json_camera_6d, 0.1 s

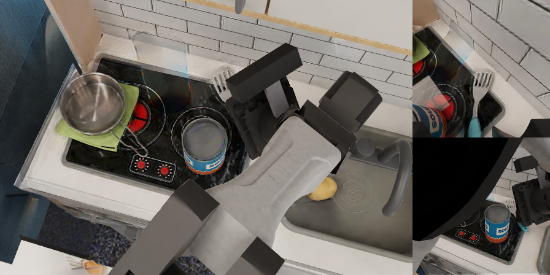R 71 -22 813, -42 -38 82, 83 -53 18, 39. Camera 814, 0 -28 -96
{"arm": {"position": [0.071, -0.022, 0.813], "rotation": [-0.367, -0.757, -0.541, 0.828, -0.530, 0.180], "gripper": 0.039}}

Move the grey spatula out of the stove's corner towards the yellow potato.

{"arm": {"position": [0.067, -0.013, 0.833], "rotation": [-0.358, -0.778, -0.517, 0.835, -0.515, 0.196], "gripper": 0.039}}
